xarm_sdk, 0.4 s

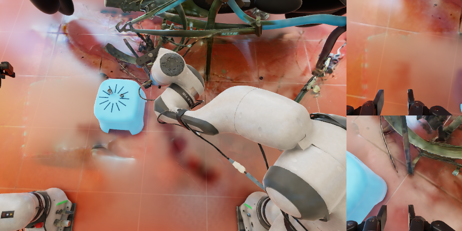R 530 5 227, 36 23 -91, 55 -83 1, 33. L 489 578 333, 21 3 -98, 14 -99 0, 36. Camera 85 -87 1034, 33 1 -94, 2 -100 -1
right.set_servo_cartesian([530.3, 4.8, 227.4, 179.5, -25.1, 33.8])
right.set_gripper_position(313)
left.set_servo_cartesian([488.7, 578.1, 333.3, 179.8, -12.4, 7.8])
left.set_gripper_position(344)

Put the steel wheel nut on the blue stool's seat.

right.set_servo_cartesian([563.0, -96.4, 185.0, 179.9, -24.6, 25.8])
right.set_gripper_position(316)
